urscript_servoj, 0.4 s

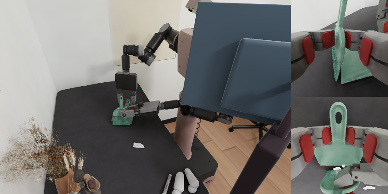R joints -42 107 -145 75 32 -108 7, 428 -151 27, 5 7 -100, -83 56 0, 23. L joints -67 -114 146 -73 108 32 -65, 498 -53 73, 87 -42 -26, -49 -81 -33, 11. Camera 639 814 784, -28 -78 -56, -94 34 0
servoj([-0.7338, 1.8600, -2.5377, 1.3050, 0.5583, -1.8847, 0.1185]) # right
rq_move(200) # right
servoj([-1.1756, -1.9876, 2.5403, -1.2784, 1.8862, 0.5597, -1.1292]) # left
rq_move(230) # left

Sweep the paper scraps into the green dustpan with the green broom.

rq_move(201) # right
servoj([-1.1392, -2.0003, 2.5695, -1.3707, 1.6879, 0.4793, -1.1807]) # left
